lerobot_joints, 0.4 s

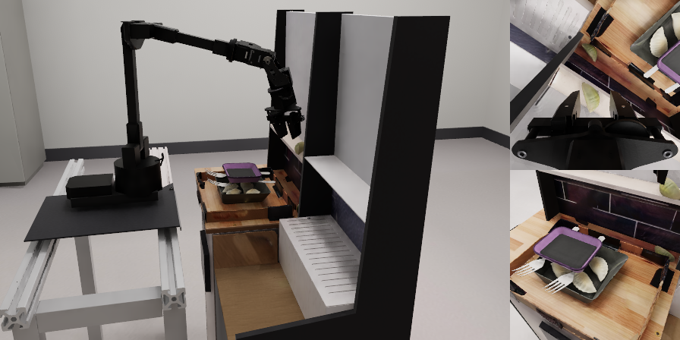R joints -17 1 12 7 61 -53, 330 -85 185, 29 1 -96, -53 83 -15, 33. Camera 45 -1062 451, 20 92 -33, 98 -21 0
{"j1.pos": -17.2, "j2.pos": 0.8, "j3.pos": 12.2, "j4.pos": 7.0, "j5.pos": 61.4, "j6.pos": -53.3, "grip.pos": 59}

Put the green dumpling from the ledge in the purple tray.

{"j1.pos": -16.3, "j2.pos": 4.2, "j3.pos": 8.1, "j4.pos": 7.1, "j5.pos": 62.9, "j6.pos": -51.1, "grip.pos": 61}
